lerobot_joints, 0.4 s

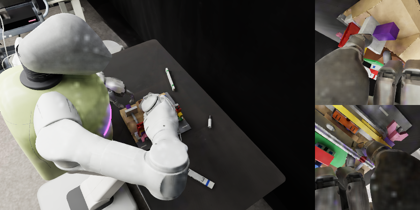R joints 104 -48 -30 117 -142 2 21, 347 -65 148, 30 2 -95, -9 -99 -5, 8, tips -37 -85 194, -35 -98 193, -20 -74 103, 1 -77 96, 20 -84 87. L joints -17 -51 65 134 -129 10 -26, 286 87 104, 16 -48 -87, 99 10 13, 33, tips -47 72 200, -44 113 200, -20 74 102, 0 76 96, 18 82 86. Camera 68 -598 1023, 30 52 -80, 86 -50 0
{"right_j1.pos": 104.1, "right_j2.pos": -48.2, "right_j3.pos": -30.5, "right_j4.pos": 117.0, "right_j5.pos": -141.6, "right_j6.pos": 1.8, "right_j7.pos": 20.6, "right_grip.pos": 8, "right_thumb_x.pos": -37.3, "right_thumb_y.pos": -84.6, "right_thumb_z.pos": 194.3, "right_index_x.pos": -34.7, "right_index_y.pos": -98.1, "right_index_z.pos": 193.2, "right_middle_x.pos": -19.7, "right_middle_y.pos": -74.3, "right_middle_z.pos": 102.9, "right_ring_x.pos": 0.9, "right_ring_y.pos": -77.1, "right_ring_z.pos": 96.3, "right_little_x.pos": 20.2, "right_little_y.pos": -84.0, "right_little_z.pos": 86.6, "left_j1.pos": -16.7, "left_j2.pos": -50.5, "left_j3.pos": 65.3, "left_j4.pos": 134.3, "left_j5.pos": -129.0, "left_j6.pos": 10.1, "left_j7.pos": -25.6, "left_grip.pos": 34, "left_thumb_x.pos": -46.5, "left_thumb_y.pos": 71.9, "left_thumb_z.pos": 199.9, "left_index_x.pos": -43.7, "left_index_y.pos": 112.9, "left_index_z.pos": 199.7, "left_middle_x.pos": -19.6, "left_middle_y.pos": 73.8, "left_middle_z.pos": 101.7, "left_ring_x.pos": 0.2, "left_ring_y.pos": 75.8, "left_ring_z.pos": 96.3, "left_little_x.pos": 17.6, "left_little_y.pos": 81.9, "left_little_z.pos": 86.2}

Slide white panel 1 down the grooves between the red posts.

{"right_j1.pos": 105.5, "right_j2.pos": -47.6, "right_j3.pos": -32.1, "right_j4.pos": 117.5, "right_j5.pos": -142.4, "right_j6.pos": 0.4, "right_j7.pos": 21.4, "right_grip.pos": 0, "right_thumb_x.pos": -37.3, "right_thumb_y.pos": -84.5, "right_thumb_z.pos": 194.3, "right_index_x.pos": -34.7, "right_index_y.pos": -98.2, "right_index_z.pos": 193.2, "right_middle_x.pos": -19.7, "right_middle_y.pos": -74.3, "right_middle_z.pos": 102.9, "right_ring_x.pos": 0.9, "right_ring_y.pos": -77.1, "right_ring_z.pos": 96.3, "right_little_x.pos": 20.2, "right_little_y.pos": -84.0, "right_little_z.pos": 86.6, "left_j1.pos": -16.7, "left_j2.pos": -50.5, "left_j3.pos": 65.3, "left_j4.pos": 134.3, "left_j5.pos": -129.0, "left_j6.pos": 10.1, "left_j7.pos": -25.6, "left_grip.pos": 36, "left_thumb_x.pos": -46.5, "left_thumb_y.pos": 72.1, "left_thumb_z.pos": 199.9, "left_index_x.pos": -43.6, "left_index_y.pos": 112.6, "left_index_z.pos": 199.6, "left_middle_x.pos": -19.6, "left_middle_y.pos": 73.8, "left_middle_z.pos": 101.7, "left_ring_x.pos": 0.2, "left_ring_y.pos": 75.8, "left_ring_z.pos": 96.3, "left_little_x.pos": 17.6, "left_little_y.pos": 81.9, "left_little_z.pos": 86.2}
